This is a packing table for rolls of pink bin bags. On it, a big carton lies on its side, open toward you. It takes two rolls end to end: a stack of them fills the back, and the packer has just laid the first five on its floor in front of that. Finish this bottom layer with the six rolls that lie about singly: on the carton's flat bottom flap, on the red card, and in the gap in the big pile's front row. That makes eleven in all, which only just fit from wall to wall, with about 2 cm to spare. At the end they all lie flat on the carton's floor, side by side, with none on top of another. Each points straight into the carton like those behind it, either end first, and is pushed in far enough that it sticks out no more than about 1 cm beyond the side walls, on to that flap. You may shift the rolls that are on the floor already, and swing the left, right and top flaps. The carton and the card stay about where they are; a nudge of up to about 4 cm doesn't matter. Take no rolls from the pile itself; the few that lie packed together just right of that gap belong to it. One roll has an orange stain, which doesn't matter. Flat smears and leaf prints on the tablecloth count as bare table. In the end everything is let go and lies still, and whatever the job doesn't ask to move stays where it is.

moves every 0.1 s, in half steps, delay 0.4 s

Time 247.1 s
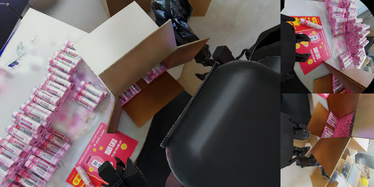C580 R559701311445577532550500587050e611601345 L464723214457581540575508565048e546644143

L471502449497494500500e501512517
L487500480e499506508
L495500496
hold
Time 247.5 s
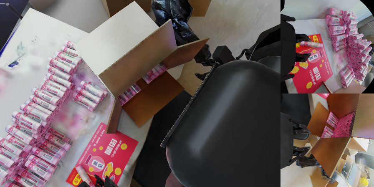C580 R559701311445577532550500587050e611601345 L445724195453581535572513568048e545650150

hold
hold
hold
L500530500
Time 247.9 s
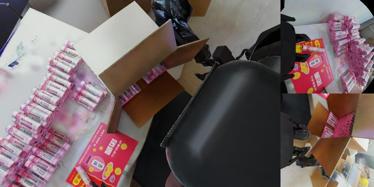C580 R559701311445577532550500587050e611601345 L442724191452581534571513569048e545651152

L500560500
L506566501e476502478
L504536502502502499460e481496475
L504510499499504498460
L503502500500500500472
L503500500500500500487
L502500499500500500486
